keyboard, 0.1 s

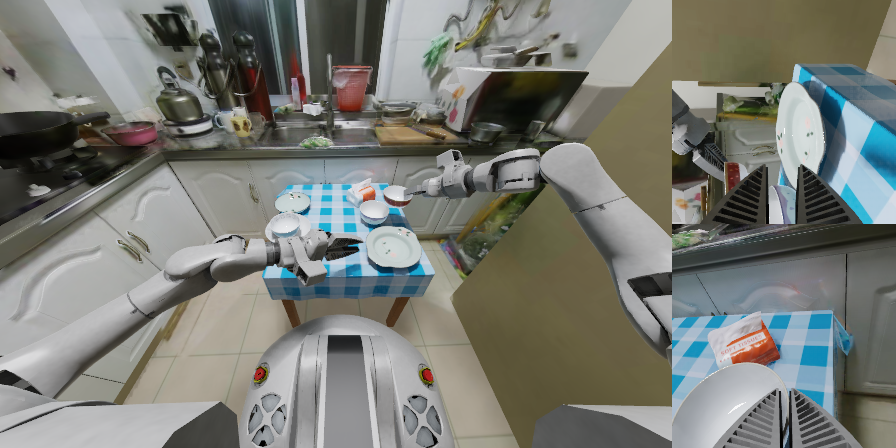R 277 395 613, -34 62 71, 94 21 26, 7. L 65 431 379, 85 33 41, -30 94 -14, 27. Base. Head 0 42. Camera 535, 0 67 74, 100 -1 0

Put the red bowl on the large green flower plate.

R> a6 f2 s15 x7
